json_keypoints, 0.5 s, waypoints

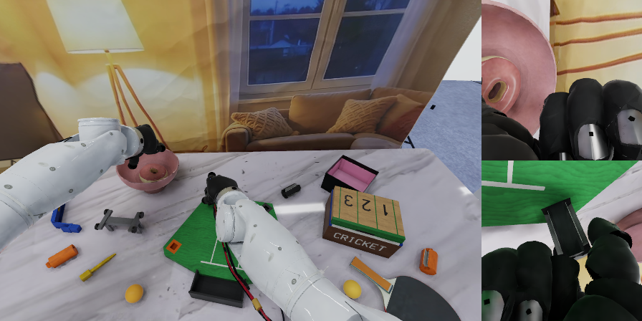R 594 95 55, 18 57 -81, -93 37 5, 40, tips -62 -106 192, -51 -157 204, -50 -116 104, -25 -109 113, -14 -106 107. L 699 325 161, 32 56 -76, 87 -49 0, 85, tips -54 87 212, -40 192 218, -23 116 122, -2 110 119, 11 106 111. Camera 164 -9 619, 72 1 -69, 0 -100 -2
{"right": {"points": [572.8, 26.8, 151.9, 622.1, 83.6, 53.7, 566.3, 105.8, 57.0], "thumb": [-61.7, -105.8, 191.7], "index": [-50.5, -156.9, 204.4], "middle": [-49.9, -116.0, 103.8], "ring": [-25.5, -108.8, 112.8], "little": [-14.1, -106.5, 107.4]}, "left": {"points": [660.7, 257.9, 252.4, 745.0, 299.2, 161.0, 653.3, 351.2, 160.7], "thumb": [-53.8, 87.3, 212.4], "index": [-40.1, 192.3, 217.5], "middle": [-23.3, 116.4, 121.8], "ring": [-2.4, 109.5, 119.3], "little": [11.2, 106.1, 111.4]}}

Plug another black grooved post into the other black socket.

{"right": {"points": [572.9, 26.1, 155.0, 626.1, 81.9, 57.4, 565.6, 106.4, 60.3], "thumb": [-62.7, -104.8, 191.8], "index": [-51.5, -158.3, 204.9]}, "left": {"points": [660.7, 257.8, 252.4, 745.8, 298.6, 161.0, 652.6, 351.5, 160.6], "thumb": [-53.4, 87.4, 212.5], "index": [-40.0, 192.2, 217.5]}}
